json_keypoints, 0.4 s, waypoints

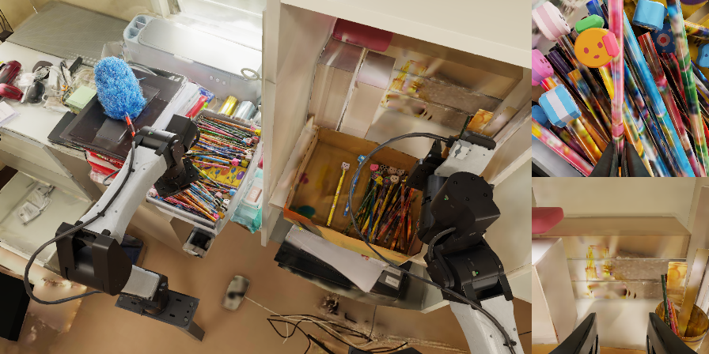R 343 -222 469, 99 -8 -8, -8 -100 -1, 31. L 259 322 174, 11 11 -99, 70 -71 0, 6. Camera -97 -2 962, 50 13 -86, 28 -96 2
{"right": {"points": [223.8, -212.1, 478.3, 345.1, -196.2, 468.8, 340.9, -247.2, 468.4]}, "left": {"points": [245.9, 309.0, 292.5, 268.5, 313.2, 174.0, 250.2, 331.6, 174.0]}}

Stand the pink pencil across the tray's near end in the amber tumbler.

{"right": {"points": [220.3, -209.4, 473.6, 340.2, -186.9, 459.3, 338.6, -239.2, 458.9]}, "left": {"points": [236.3, 299.1, 333.1, 255.0, 305.8, 214.4, 240.9, 319.9, 214.6]}}
